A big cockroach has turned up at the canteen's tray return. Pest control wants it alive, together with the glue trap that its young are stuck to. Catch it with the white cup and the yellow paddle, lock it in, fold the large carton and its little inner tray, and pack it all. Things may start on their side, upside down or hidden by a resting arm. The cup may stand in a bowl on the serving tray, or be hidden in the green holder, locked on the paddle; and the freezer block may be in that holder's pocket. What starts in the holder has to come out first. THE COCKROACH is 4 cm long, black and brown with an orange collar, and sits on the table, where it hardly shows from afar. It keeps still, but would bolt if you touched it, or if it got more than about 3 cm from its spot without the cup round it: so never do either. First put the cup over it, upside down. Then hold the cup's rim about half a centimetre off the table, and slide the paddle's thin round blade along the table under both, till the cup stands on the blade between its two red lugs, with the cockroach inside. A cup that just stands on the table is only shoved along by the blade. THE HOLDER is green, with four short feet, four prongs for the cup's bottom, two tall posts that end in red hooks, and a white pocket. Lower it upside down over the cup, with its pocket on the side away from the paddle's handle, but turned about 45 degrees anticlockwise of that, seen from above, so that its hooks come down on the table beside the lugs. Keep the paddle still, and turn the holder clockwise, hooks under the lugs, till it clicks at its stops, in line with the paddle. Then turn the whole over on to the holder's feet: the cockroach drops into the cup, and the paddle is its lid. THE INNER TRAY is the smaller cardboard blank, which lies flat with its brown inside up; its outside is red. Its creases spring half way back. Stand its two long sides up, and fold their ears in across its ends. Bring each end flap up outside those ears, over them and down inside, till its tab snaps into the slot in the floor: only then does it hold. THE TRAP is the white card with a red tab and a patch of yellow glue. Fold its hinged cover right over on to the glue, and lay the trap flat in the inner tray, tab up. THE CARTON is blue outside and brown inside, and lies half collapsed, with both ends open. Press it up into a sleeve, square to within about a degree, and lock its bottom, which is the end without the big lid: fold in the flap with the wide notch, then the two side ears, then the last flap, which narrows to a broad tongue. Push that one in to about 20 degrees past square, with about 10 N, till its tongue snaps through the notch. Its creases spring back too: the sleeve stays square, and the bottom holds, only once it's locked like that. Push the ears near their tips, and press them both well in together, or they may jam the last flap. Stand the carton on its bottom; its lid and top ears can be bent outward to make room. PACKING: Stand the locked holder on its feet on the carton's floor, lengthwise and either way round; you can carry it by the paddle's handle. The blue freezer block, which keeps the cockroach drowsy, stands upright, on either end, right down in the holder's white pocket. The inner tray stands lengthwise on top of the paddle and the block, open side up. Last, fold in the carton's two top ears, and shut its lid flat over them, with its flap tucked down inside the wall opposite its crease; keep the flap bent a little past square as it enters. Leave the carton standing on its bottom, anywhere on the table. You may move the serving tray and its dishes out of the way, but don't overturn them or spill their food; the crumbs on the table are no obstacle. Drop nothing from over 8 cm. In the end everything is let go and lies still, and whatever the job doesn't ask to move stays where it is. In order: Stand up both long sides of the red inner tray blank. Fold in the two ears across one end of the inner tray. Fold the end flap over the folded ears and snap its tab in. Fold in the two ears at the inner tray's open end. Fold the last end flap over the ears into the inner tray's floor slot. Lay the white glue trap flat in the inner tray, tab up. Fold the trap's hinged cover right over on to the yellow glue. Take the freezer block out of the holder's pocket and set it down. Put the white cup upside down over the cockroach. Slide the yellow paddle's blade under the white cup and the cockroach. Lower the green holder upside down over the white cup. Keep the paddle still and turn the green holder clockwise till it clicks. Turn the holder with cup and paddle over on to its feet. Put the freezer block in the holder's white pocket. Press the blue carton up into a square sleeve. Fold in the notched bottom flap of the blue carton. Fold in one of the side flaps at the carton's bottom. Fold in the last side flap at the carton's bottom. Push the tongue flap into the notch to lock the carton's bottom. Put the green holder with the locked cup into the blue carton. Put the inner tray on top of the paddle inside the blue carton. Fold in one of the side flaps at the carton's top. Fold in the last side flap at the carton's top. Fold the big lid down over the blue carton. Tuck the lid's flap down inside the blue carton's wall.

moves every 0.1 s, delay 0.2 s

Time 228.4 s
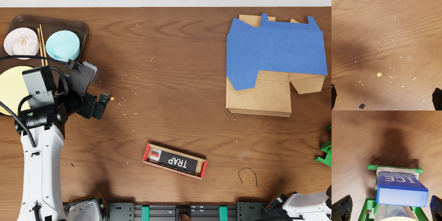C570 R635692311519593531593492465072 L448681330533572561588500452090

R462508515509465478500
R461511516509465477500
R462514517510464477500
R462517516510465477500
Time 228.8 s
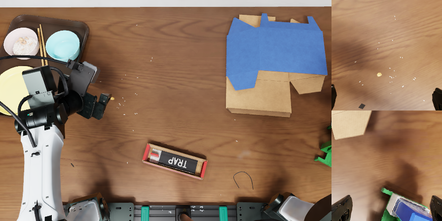C570 R626692319526582551596474493072 L448681330533572561588500452090

R461519515509465476500
R459522515508464477500
R459525515508464477500
R459526515508464477500
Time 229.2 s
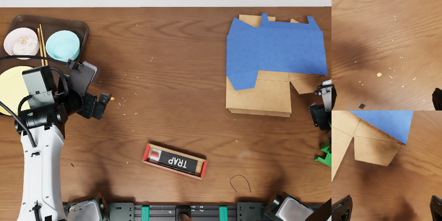C570 R616696328523565573584449519072 L448681330533572561588500452090

R457530514507464477500
R457528514508464477500
R457526514509464477500
R458522516510464476500
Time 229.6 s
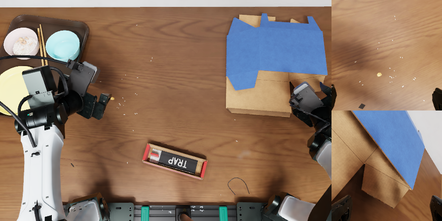C570 R605700337508547588557426535072 L448681330533572561588500452090

R459518518512464475500
R461517518513464474500
R463513520514464473500
R472504516513472478500
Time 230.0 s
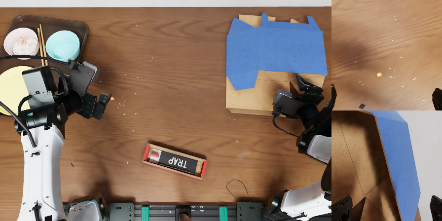C570 R595706345484535592524411538072 L448681330533572561588500452090

R480496510512479482500
R488493504509488488500
R493495501506494493500
R495498499503497496500
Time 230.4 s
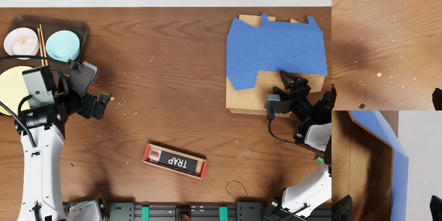C570 R587708351465529589497405530072 L448681330533572561588500452090

R497500499
R497501499
R498501499
R498501499
